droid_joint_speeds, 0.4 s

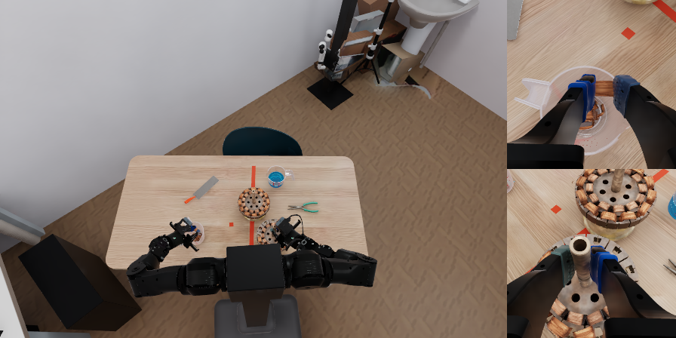R joints 5 69 -55 116 42 -12 5, 218 -85 173, 62 55 -56, 67 -75 0, 14. L joints -16 -70 58 74 -42 -29 -21, 249 242 124, 54 -56 -63, -72 -69 0, 17. Camera -161 -8 1370, 48 -1 -88, -6 -100 -2

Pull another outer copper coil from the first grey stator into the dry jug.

[0.01, -0.01, 0.00, 0.02, 0.00, -0.01, -0.02, 1.00, -0.02, 0.04, 0.00, -0.17, 0.03, -0.07, -0.05, 1.00]
